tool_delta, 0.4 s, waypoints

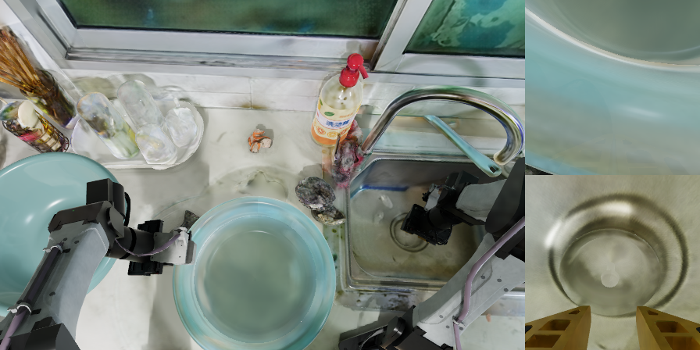R 418 895 194, -1 100 -1, 89 0 -46, 28. L -176 715 107, 48 88 -1, -4 1 -100, 0. Camera 754, 1 93 37, 100 -1 0

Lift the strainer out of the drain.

R500500500500500500499 L514447513495506503500
